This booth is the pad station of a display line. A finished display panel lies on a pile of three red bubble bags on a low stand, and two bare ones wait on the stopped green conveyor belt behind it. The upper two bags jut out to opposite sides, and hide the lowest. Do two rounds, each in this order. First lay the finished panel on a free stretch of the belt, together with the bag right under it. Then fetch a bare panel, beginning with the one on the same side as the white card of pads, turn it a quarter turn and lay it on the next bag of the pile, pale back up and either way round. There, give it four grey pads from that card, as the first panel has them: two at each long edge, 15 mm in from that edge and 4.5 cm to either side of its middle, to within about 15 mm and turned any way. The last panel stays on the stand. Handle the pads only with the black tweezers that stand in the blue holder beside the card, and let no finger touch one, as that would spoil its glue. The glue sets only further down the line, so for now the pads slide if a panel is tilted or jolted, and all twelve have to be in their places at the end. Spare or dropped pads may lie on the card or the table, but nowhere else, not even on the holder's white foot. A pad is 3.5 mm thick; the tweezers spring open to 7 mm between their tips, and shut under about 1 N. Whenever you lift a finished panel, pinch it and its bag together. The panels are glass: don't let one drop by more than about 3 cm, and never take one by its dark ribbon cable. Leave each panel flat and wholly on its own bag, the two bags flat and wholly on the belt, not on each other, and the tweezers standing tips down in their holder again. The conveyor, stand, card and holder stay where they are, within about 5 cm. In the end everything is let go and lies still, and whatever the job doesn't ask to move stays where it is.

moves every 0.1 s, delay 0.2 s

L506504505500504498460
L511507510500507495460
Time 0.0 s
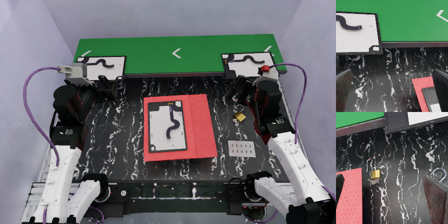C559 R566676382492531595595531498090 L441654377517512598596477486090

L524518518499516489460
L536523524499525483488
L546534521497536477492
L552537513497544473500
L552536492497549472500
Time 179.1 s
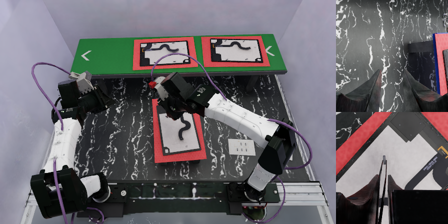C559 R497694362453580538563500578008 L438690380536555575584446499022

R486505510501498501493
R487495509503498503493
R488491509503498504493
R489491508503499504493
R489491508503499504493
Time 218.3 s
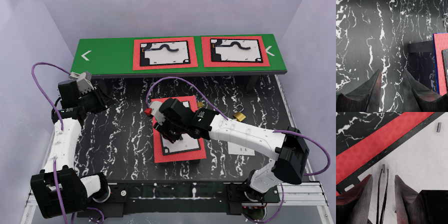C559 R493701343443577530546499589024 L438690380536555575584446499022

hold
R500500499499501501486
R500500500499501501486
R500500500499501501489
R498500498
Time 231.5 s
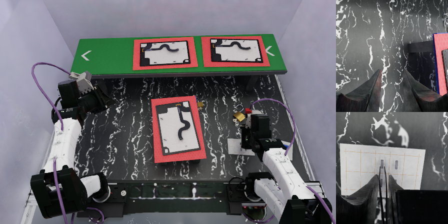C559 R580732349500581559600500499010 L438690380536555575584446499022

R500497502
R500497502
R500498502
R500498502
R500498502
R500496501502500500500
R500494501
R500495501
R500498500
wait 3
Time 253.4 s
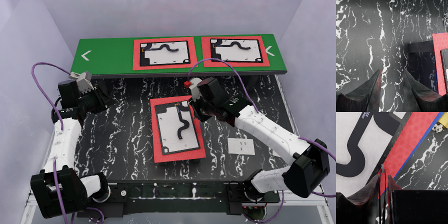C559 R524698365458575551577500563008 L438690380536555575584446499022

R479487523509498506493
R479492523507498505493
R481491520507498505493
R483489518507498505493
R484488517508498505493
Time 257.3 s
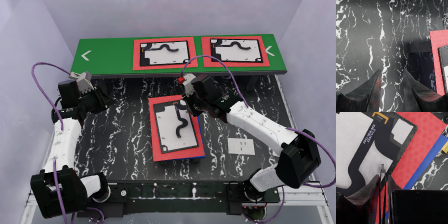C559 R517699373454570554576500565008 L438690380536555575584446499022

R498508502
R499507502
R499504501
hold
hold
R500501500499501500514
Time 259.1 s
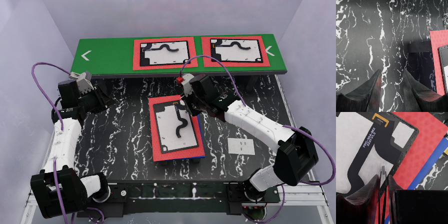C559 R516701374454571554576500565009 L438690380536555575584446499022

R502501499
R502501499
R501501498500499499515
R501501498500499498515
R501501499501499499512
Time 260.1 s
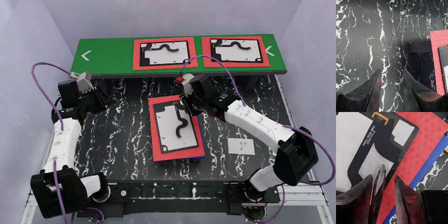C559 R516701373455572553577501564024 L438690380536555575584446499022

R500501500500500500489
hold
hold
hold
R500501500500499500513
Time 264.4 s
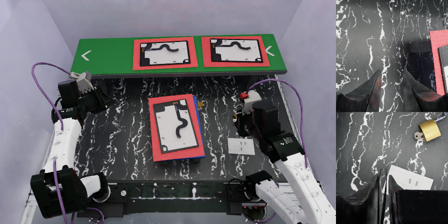C559 R563694353479562576596501526010 L438690380536555575584446499022

R528543517507507498500
R523535519507505498500
R512522520504501499500
R505515519500498499500
R499505518500497500500
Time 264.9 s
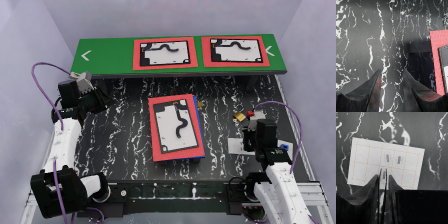C559 R579726347495573568600500507010 L438690380536555575584446499022

R498500518502497500500
R499492519507498500500
R499492515506498500500
R499490515507498500500
R499490515507498500500
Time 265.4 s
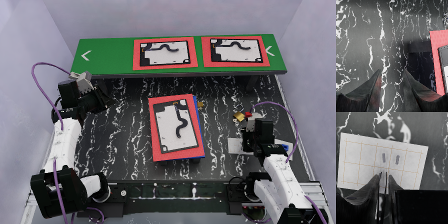C559 R580733348495579561600500507010 L438690380536555575584446499022

R499490515507498500500
R499490515507498500500
R499490514507498500500
R500490512506499500500
R500491510505499500500
R501494506503500500500
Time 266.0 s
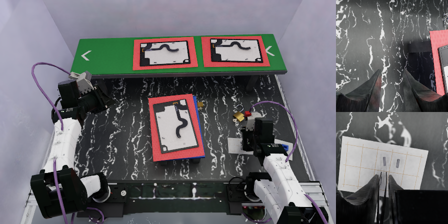C559 R580732349494577563600500509010 L438690380536555575584446499022

R500495504
R500496503
R500497502
R500497501
R500497501
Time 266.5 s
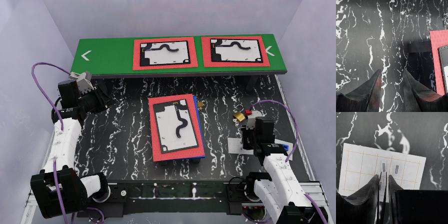C559 R580731351494575565600500510010 L438690380536555575584446499022

R500497501
hold
hold
hold
hold
hold
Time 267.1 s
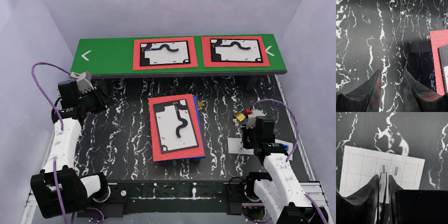C559 R580730352494575566600500510010 L438690380536555575584446499022

R500504500
R499507501497500500500
R499508501497500500500
R499508502
R499505505499500500500
R499504503
R499503502
R499502501
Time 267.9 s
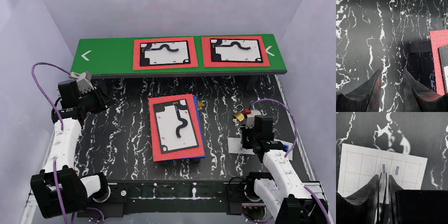C559 R580733352494578563600500509010 L438690380536555575584446499022

R499502500
R499504499
R499504498
R499504498
R499504498
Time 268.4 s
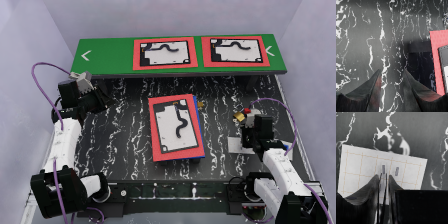C559 R580733352494578563600500509010 L438690380536555575584446499022

R500504498
R500504498
R500504497
R500504497
R500504497
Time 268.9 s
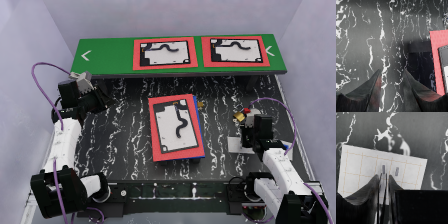C559 R580733353494577563600500510010 L438690380536555575584446499022

R500504497
R500504496
R500504496
R500504495
R500504495
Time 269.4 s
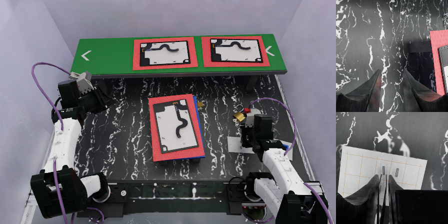C559 R580733353494577564600500509009 L438690380536555575584446499022

R500499494500499500500
R500494494502499500500
R500494497
R500495502502499500500
R499495508
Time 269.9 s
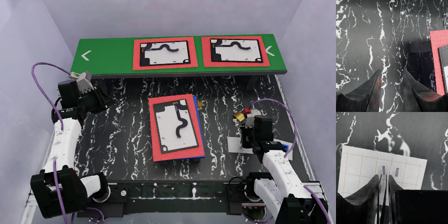C559 R580733353494576565600500509009 L438690380536555575584446499022

R500494509503499500500
R500492509504499500500
R500492509504499500500
R500493508504499500500
R500493508504499500500
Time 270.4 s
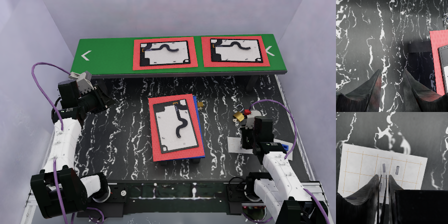C559 R580733352494576565600500509009 L438690380536555575584446499022

R500493508504499500500
R500493508503499500500
R500493508503500500500
R500493507
R500493506
R500494504
R500495503
R500495503
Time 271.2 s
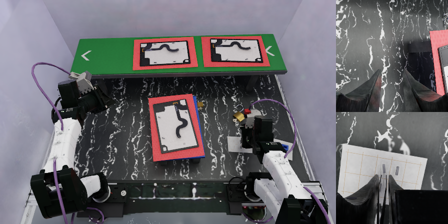C559 R580733353494575565600500509009 L438690380536555575584446499022

R500496502
R500496502
R499498501
hold
hold
hold
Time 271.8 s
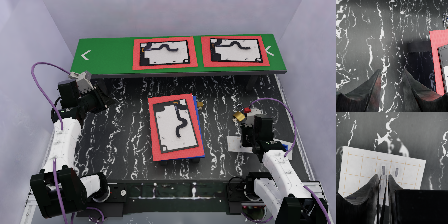C559 R580732354494575566600500509009 L438690380536555575584446499022

R500498499501500500500
R500496499
R500496502502499500500
R499498504
R499500503
R499501503
R500499503
R500498504
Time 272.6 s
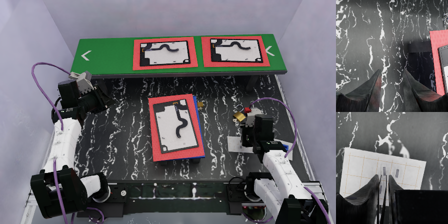C559 R579731354493575566600500510009 L438690380536555575584446499022

R500498503
R500498504
R500498503
R500499502
hold
hold
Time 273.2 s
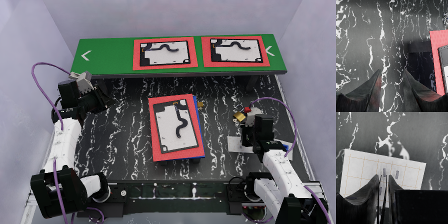C559 R579731355493574567599500510009 L438690380536555575584446499022

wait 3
R500503500
R500506500498500500500
R500508500
R500510500496500500500
R500507500
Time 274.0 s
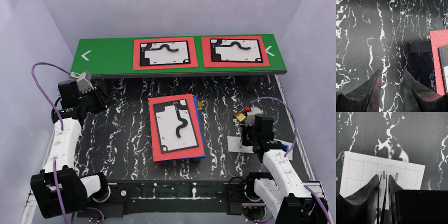C559 R579731355493574567599500510009 L438690380536555575584446499022

R500505499
R500503499
R500503498
R500503498
R500503498
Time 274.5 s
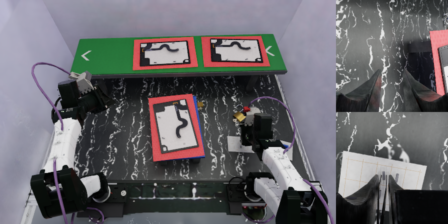C559 R579733356493575566599500510009 L438690380536555575584446499022

R500503498
R500502498
R500502498
R500502498
R500502498
R500502498
R500502498
R500502498499500500491
R500502498499500500491
R499502498499500500493
R500502498499500500493
R500502498499500500493
R500502498
R500502498
R500498499501500500493
R500494500503500500493
R498479503510500500493
R497465505516499500493
R488444500518495502493
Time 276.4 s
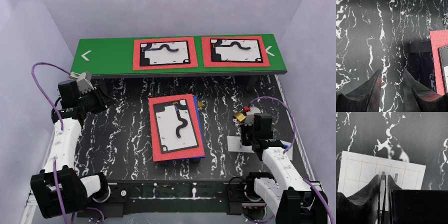C559 R579732356493575566599500510007 L438690380536555575584446499022

R480433492516492503493
R472424485512488504493
R468418481511487505493
R468421477509487506493
R468425474507487506493
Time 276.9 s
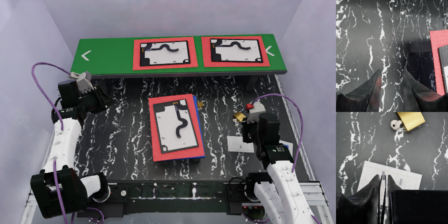C559 R574710356486558580598498519007 L438690380536555575584446499022

R465430473506486507493
R462429474506486507493
R449444481505482506493
R440459489504480504493
R431484500502479502493
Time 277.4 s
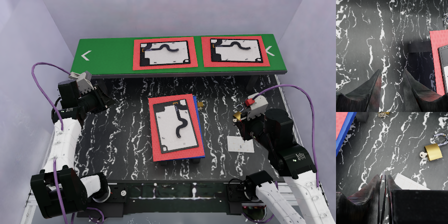C559 R558680347462545581590499543007 L438690380536555575584446499022

R427496508501479501493
R433499516502484502493
R439501519502486503493
R456504517501491502493
R469506515500495501493
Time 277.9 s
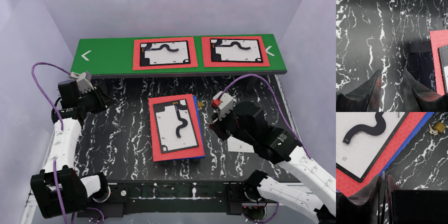C559 R532681345441553561572499570008 L438690380536555575584446499022

R480506512500497500493
R483509511499498499493
R484514511498499497493
R485516511497499496493
R486513510498499497493
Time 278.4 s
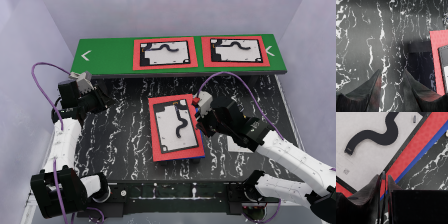C559 R524692349443562553568500573008 L438690380536555575584446499022

R488507509500499499493
R489497508502499502493
R491489507504499504493
R491488506504499504493
R491488506505499504493
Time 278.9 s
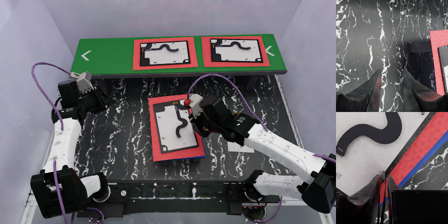C559 R522700350448571548568500574008 L438690380536555575584446499022

R491488507505499504493
R491488506504499504493
R493489505504499504493
R495489504503500503493
R497490502503500502493
R498493501
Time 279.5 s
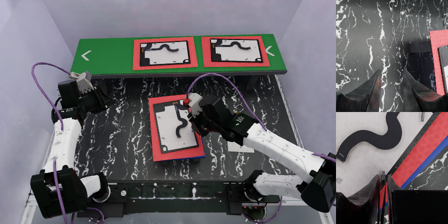C559 R520699352447569549567500574008 L438690380536555575584446499022

R500497500
hold
R502500500
R502500500
R502500500
R502500500
R502500500
R502500499
R502500500
R502501500
R502501500
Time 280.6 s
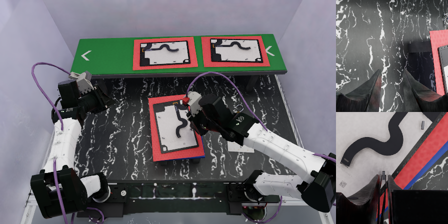C559 R519697352445567550567500575008 L438690380536555575584446499022

R502502500
R502502500
R502505500498500499493
R501508500498500498493
R501511500497500497493
R500513499496500496493
R501514500496500496493
R501514500496500496493
R501511501497500497493
R501509501497500498493
R501509500497500498493
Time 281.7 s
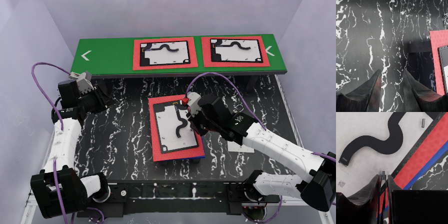C559 R519698352446568549567500574008 L438690380536555575584446499022

R500509500497500498493
R500509499497500498493
R500508499497500498493
R500505499
R500502499
R500502499
R500502499
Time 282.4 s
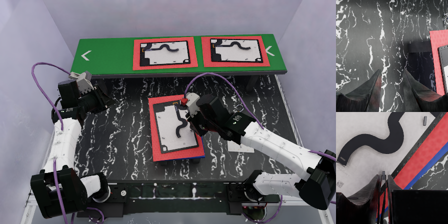C559 R519700352447570548567500575008 L438690380536555575584446499022

R500502499
R500502499
R500502500
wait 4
R502502498500500499517
R504503497500499498517
R504503497500499498516
R504503496
R503503496
R503503497
